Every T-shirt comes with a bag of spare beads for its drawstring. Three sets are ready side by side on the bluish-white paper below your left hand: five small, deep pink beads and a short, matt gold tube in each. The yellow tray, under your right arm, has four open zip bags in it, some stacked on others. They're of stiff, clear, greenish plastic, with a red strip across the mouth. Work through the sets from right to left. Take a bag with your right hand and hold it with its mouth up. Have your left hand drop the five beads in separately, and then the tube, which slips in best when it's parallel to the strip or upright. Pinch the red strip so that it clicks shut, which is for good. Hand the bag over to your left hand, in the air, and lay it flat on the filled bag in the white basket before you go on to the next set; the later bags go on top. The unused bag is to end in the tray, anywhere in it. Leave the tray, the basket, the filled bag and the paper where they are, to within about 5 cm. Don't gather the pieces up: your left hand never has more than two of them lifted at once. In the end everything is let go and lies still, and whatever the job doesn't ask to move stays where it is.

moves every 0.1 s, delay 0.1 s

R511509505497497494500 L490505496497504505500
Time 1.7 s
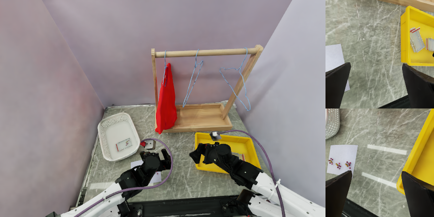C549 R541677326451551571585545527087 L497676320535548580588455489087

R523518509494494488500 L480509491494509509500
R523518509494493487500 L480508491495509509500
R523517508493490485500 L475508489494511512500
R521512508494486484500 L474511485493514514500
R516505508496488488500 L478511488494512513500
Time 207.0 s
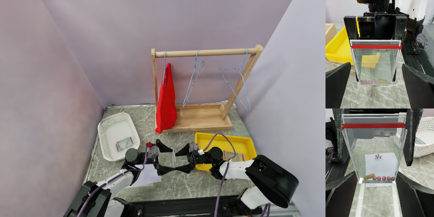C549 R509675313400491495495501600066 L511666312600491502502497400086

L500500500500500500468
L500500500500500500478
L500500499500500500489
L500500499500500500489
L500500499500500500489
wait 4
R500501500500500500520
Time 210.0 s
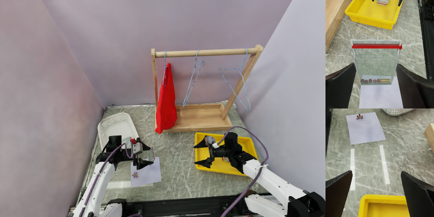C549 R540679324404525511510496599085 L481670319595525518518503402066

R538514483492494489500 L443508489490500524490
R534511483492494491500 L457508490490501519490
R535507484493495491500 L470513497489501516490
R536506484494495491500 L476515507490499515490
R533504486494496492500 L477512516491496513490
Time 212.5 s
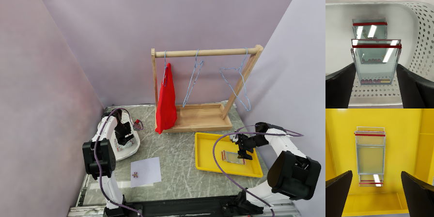C549 R606698336450586513516495599085 L430701359517598507539500408066

R493509490493502500500 L497516504497495503490
R493508490493502501500 L498514504497495502490
R493508490493502501500 L499513504497496502490
R492508490493502501500 L499514503497496502490
R491508489493501502500 L500512503498496501490
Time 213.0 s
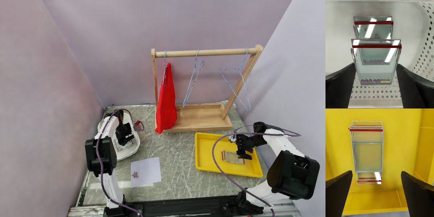C549 R608701337455589513518495598085 L428706360511599505541500409066

R490506488494501503500 L501508502498497500490
R490504488494501504500 L502506501498497499490
R489503488494501505500 L503506501498497499490
R489502488494500505500 L503506501498497498490
R488502488494500505500 L503505500498497498490
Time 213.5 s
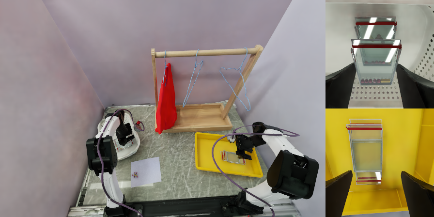C549 R609702337457589513518495598085 L428707361509600505542501409066

R489502488494500505500 L503505500498498498490
R490501489495500504500 L503503499
R492500492496500504500 L503501499
R494500496498500503500 L502500500
R496499499 L502499500
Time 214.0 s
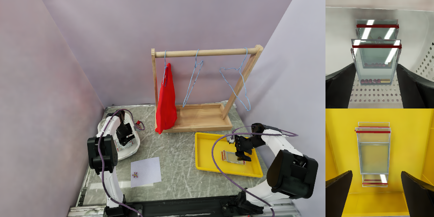C549 R607702334455589508519500598085 L428708361509600504544499410066

R498499501
hold
hold
hold
hold
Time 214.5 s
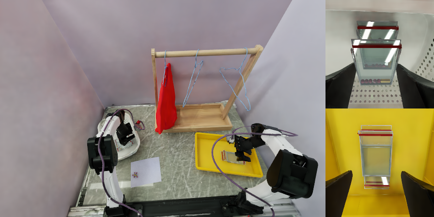C549 R606702334453588508519501598085 L429708361510599504544499410066

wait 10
L500503500
L500506500
L500509500
L500512500
L500515499
L500518498
L500519498
L500518500
L500516500
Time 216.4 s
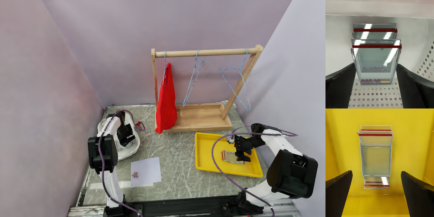C549 R606702334453588508519501598085 L429711361510599503544498410066

L500514500
L500514499
L500513499
L500511499
L500510498
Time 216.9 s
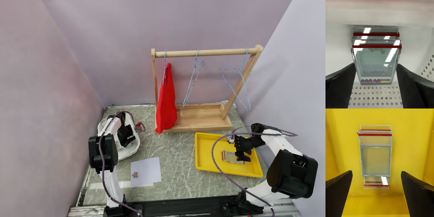C549 R606702334453588508519501598085 L429713361510599504544499410066

L500509498
L499508498
L500508498
L500507498
L500500500
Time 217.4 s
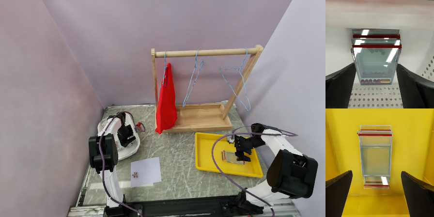C549 R606702334453588508519501598085 L429714361510599504544499410066

L500500500
L500499500
L500498500
L499497500
L499496501
L499496501
L500496502501500500515
L500496502501500500515
L500496502501500500513
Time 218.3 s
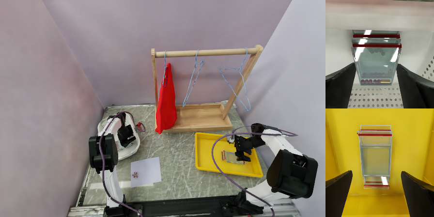C549 R606702334453588508519501598085 L429714361510599504544499410073

L500496501
L500496502
L500497502
L500497502
R503507499499500493500 L499482502501500499500
R506515497497500487500 L499467502502500498500
R507517496497501485500 L499464501502500497500
R508521492495502483500 L499463497503500493500
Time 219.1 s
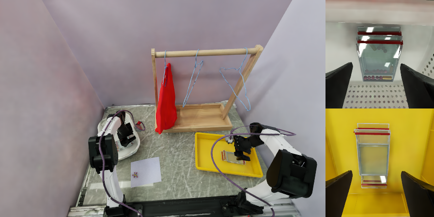C549 R606704335458591507517500599085 L429710363511599505544500410080

R511520492496503482500 L498464492503500491500
R511519493496503482500 L495463492504500489500
R510514494498503486500 L495467495505500491500
R509513495498503487500 L496471496505500492500
R507513495498503488500 L499476496504501492500
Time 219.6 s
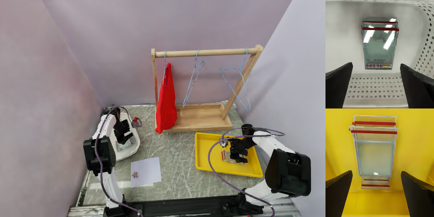C549 R608710334475597503517501599085 L428701362519598508544499410080

R505514495498502489500 L499477496504501493500
R504514494498502490500 L497477497505500493500
R505514494498503491500 L497476497505500494500
R504515494497503491500 L497476498505500494500
R504515494497503492500 L498476498505500494500
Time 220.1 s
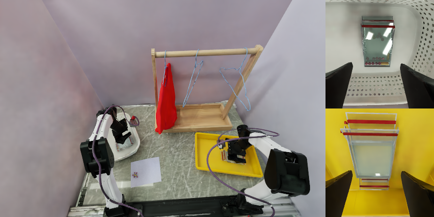C549 R609713334485599503517499599085 L428698361526596510544498410080

R504514493497502493500 L498479498505500495500
R504511492497502495500 L498482497504500496500
R503508492497502496500 L498484498503500497500
R502507492498502497500 L498486498503500498500
R501507492497502498500 L498486499503500498500
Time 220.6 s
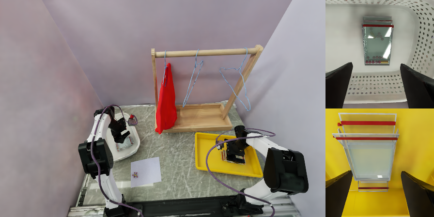C549 R609716334491600503518499598085 L428695361529595512543498410080

R501507492497501498500 L498488498503499499500
R501505493 L498489498
R500503495 L499491499
R500502497 L500496499
hold
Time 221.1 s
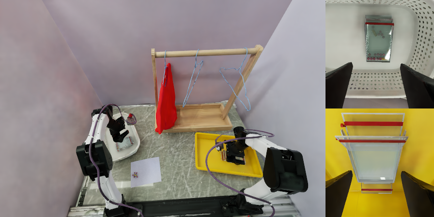C549 R610717332493600501519501598085 L427691361530594515544500410080

L500504500
L500504500
L500504500
L500504500
L500504500
L500504500
L500504500
L499504500
L500504500
L500504500
L500503500
L500503500
L499503500
L500502500
hold
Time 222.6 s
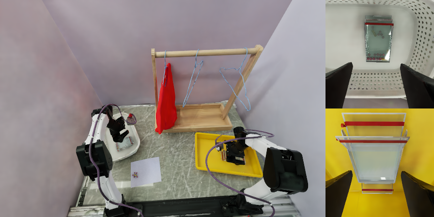C549 R610717332493600501519501598085 L427692361530594515544500410080

hold
hold
R500500500500500501468 L500500500500500500460
R500500500500500501468 L500500500500500500460
R500500500500500501478 L499500500500500500460
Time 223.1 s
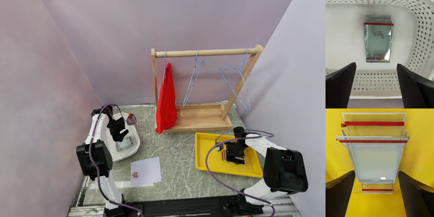C549 R610717332493600500519501598071 L427692361530594515544500410055

R500500500501500501489 L500500500500500500472
R500500500501500501489 L500500500500500500477
R500500500501500501488 L500500500500500500489
hold
hold
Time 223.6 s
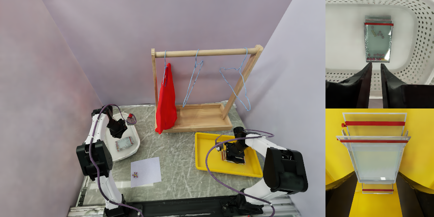C549 R610717332493600500519501598066 L427692361530594515544500410014

hold
R494485499501500502490
R490471498501500504490
R488459497501501506490
R481453496503502508490
R473454496504502511490
R464458491503503514490
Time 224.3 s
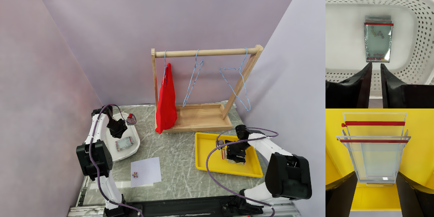C549 R606709331486599503519500598066 L427692361530594515544500410014

R471469491501503511490
R470469493501503512490
R468468493502504513490
R462462493503504515490
R470467496503504512490
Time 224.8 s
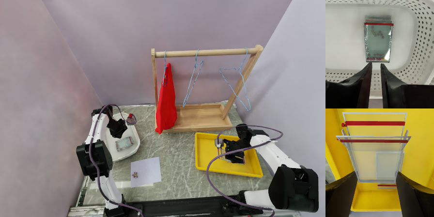C549 R595700327471596505519501598066 L427692361530594515544500410014

R467470495503504512490
R463475494502504513490
R456474491503504515490
R451479489503504516490
R450486487503505516490
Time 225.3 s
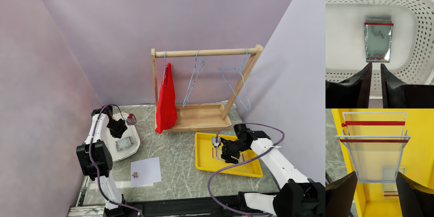C549 R582692325457590510520499598066 L427692361530594515544500410014

R449494487501505515490
R464496495501506511490
R464495499503506511490
R461495500504507512490
R452496496505505514490
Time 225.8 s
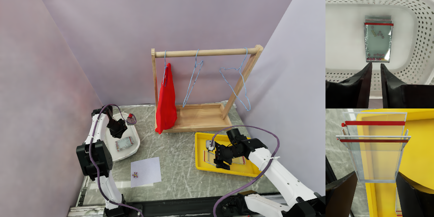C549 R567692318446584510521502598066 L427692361530594515544500410014

R463493500504505512490
R463491504504506512490 L507500487
R460492505505507513490 L514500475499498501500
R451494500505506514490 L520498464499498502500
R463492502505506511490 L516486477504498503500
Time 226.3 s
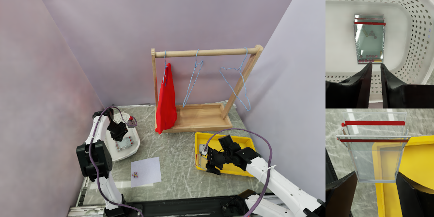C549 R554694313437577512521503598066 L429696355531595509545494411014

R462489508506508512490 L517480481507498504500
R460489510508509512490 L517484480506497504500
R452491505508507514490 L520491469503495504500
R463489508507507512490 L514492478503496503500
R462485512508509513490 L515490478504496503500
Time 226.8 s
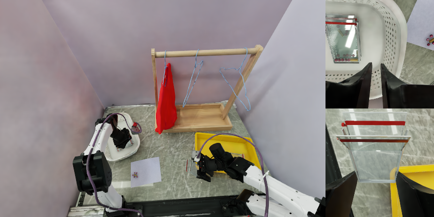C549 R540696307429569512521504598066 L437694343529595509546494412014

R458484512509510514490 L516491478504496503500
R449487506509508515490 L519493468503495504500
R460488509507508513490 L514492477503496504500
R459485512507510515490 L515492478504496504500
R455482512508510517490 L515495477503495503500
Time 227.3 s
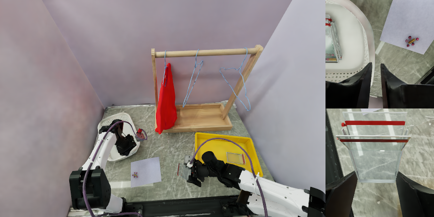C549 R527698304423562515522503598066 L444692332527596510548496412014

R446483506509509518490 L518498467501494504500
R457483508508508515490 L514495477502496503500
R457479511508510517490 L513499479503495503500
R454476512509510519490 L512507477502494503500
R446478506508509521490 L514515468501493504500
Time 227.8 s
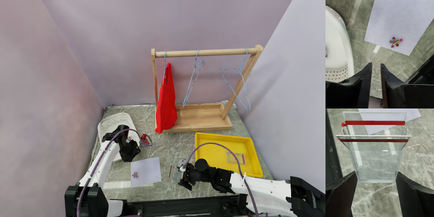C549 R515700301418554519524501597066 L450692322524596511551496414014

R457479506507508518490 L512508479502495503500
R456476507507509519490 L507515492504494503500
R453471508508509521490 L503525502504493503500
R447474504507508522490 L502536501503494503500
R454472506506508520490 L502528504503496503500
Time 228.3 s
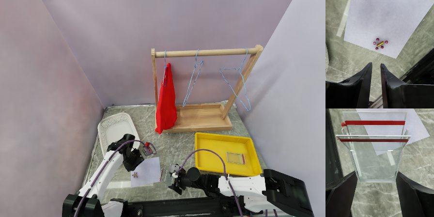C549 R502703297414546522525500597066 L454700312521597508555495417014

R454463509506508522490 L504523510505497502500
R455455511507509523490 L505519512506497502500
R455457509506508522490 L505520510505497502500
R461462508505507520490 L504517508504497502500
R466464508504507518490 L504514509504498501500
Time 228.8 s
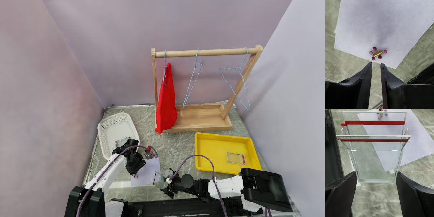C549 R492705294411538525526498596066 L455710312519598508558496418014

R470465509504507517490 L503511508504498501500
R471465508503506517490 L503510507504498501500
R472466507503506516490 L503510506503498502500
R473468507503506516490 L502510506503499502500
R474468506502506515490 L502510506503499502500
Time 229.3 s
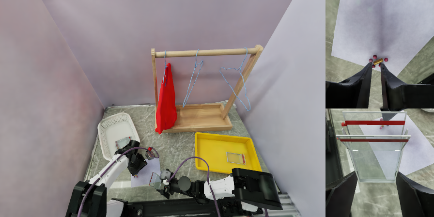C549 R487704294409532527528497596066 L456714312519598509559497419014

R477468506502505515490 L501506505503499501500
R480467507502505514490 L501503505503499501500
R481468507502505513490 L501501505503499501500
R483469507501505512490 L501501505503499501500
R483470507501505512490 L501501504
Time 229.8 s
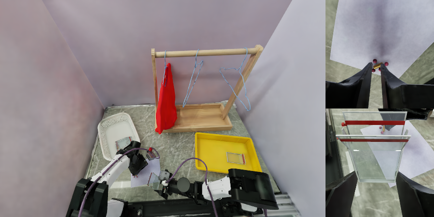C549 R485703294408529528528497596066 L456716313518598510559497419014

R483471507501505512490 L500501503
R485473506501504511490 L500501502
R491482504501503508490 L500500502
R497491503500502504490 L500499502
R500498501
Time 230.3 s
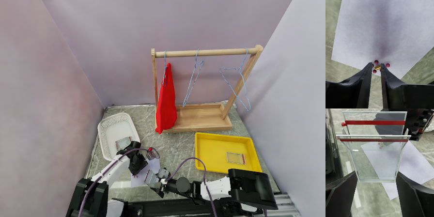C549 R481696295407520531532499595066 L456717313517598512560499420014

hold
R500502499
R500502499
R500502499
R500502499
R500502499
R500502499
R500502499
R500502499
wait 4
L501503500
L501506500
L501506500
L500509500
L500511499
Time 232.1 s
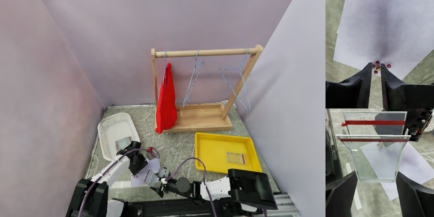C549 R481696296407520532533500594066 L456717314517598513560500420014

L500512498
L500510498
L500508498
L500507499
L500507498
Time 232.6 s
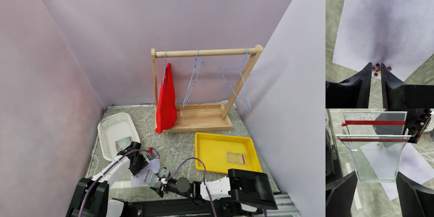C549 R481696296407520532533500594066 L456718314518597514560501420014

L500507498
L500505497
L500503498
hold
hold
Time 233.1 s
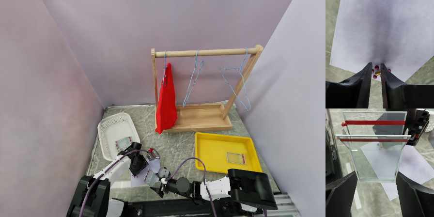C549 R481696296407520532533500594066 L456720314517598512560500420014

hold
hold
L500500500499500501486
L500500500499500501486
L499500500499500501493
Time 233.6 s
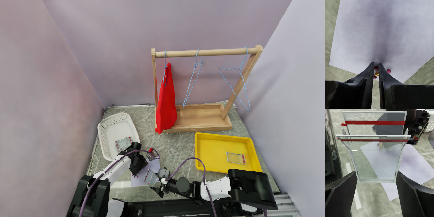C549 R481696296407520532533500594066 L456720314517598512560500420006

L499499500500500500495
L499499500500500500495
L500499500500500500495
L501475499501497498495
L502451499503493496495
L505429499506487493495
L508417498508483491495
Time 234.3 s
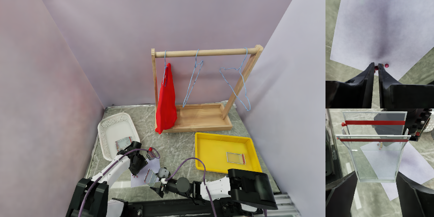C549 R481696296407520532533500594066 L457714314517598514562500421006

L508419490506481490495
L508424483503480490495
L510427479503479490495
L513427478504478489495
L523438471506477490495
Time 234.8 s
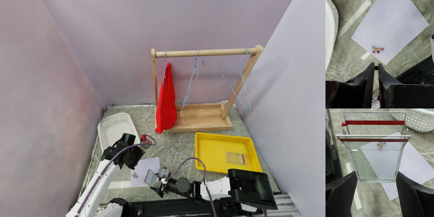C549 R481696296407520532533500594066 L460682315523592533578503437006

L529450466508475491495
L529474466506477493495
L520488475505477495495
L511497488505478496495
L507500495505480498495
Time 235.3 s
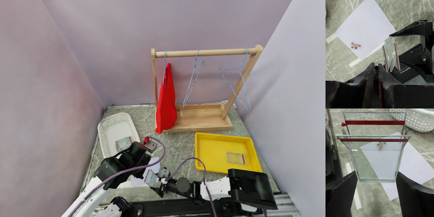C549 R481696296407520532533500594066 L474668302526586543586499449006

L506501497505484498495
L502500501505488498495
L500501502505490499495
L500502502505491499495
L502502501505493499495
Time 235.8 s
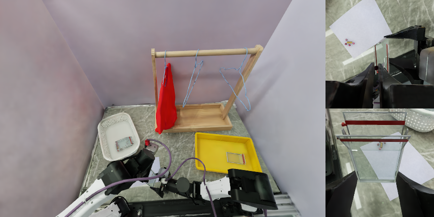C549 R481696296407520532533500594066 L477669300521585548592499460006

L503502500505493499495
L503501501505493498495
L502501503505493498495
L500500505505494499495
L499499506505495499495
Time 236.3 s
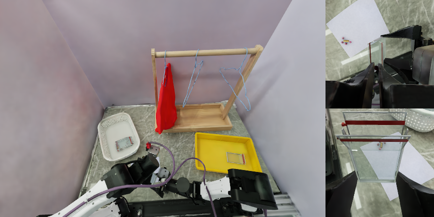C549 R481696296407520532533500594066 L479670297520584550593500464006

L499498507505496499495
L499498506504497499495
L499498506504498499495
L500498505503499499495
L500497504503499499495
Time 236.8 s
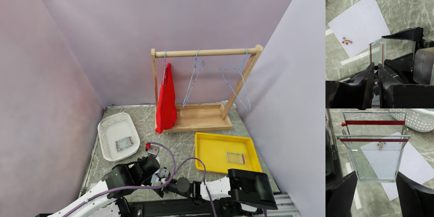C549 R481696296407520532533500594066 L479671298518584552594501466006

L501498503
L501499502
hold
hold
hold
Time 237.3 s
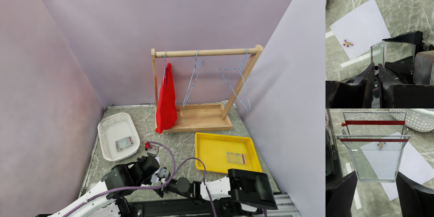C549 R481696296407520532533500594066 L479670299518582554594501467006

hold
L500495499499500500514
L500489499499500500514
L487490507497500501512
L475490516495499501500
L463495522493499503500
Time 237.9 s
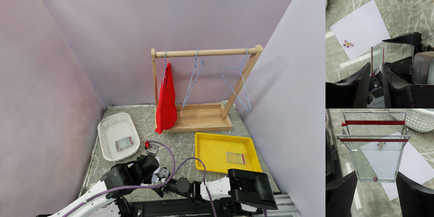C549 R481696296407520532533500594066 L478669301517582554595500469019

L473495512494503502500
L478501508493508502500
L479506509491509501500
L471512515490506502500
L474524515489506502500
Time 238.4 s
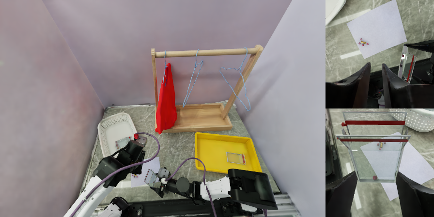C549 R481696296407520532533500594066 L464670308511586549597501477019

L482533511489508502500
L488540509489508501500
L492541509491507500500
L496542509493505499500
L499543509494504498500
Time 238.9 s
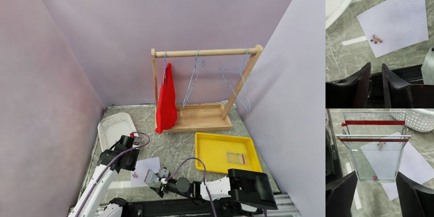C549 R481696296407520532533500594066 L454684312505593536597503477019

L501529508496504498500
L501528509497503498500
L501531509497502498500
L499540506495501498500
L500532504495501498500
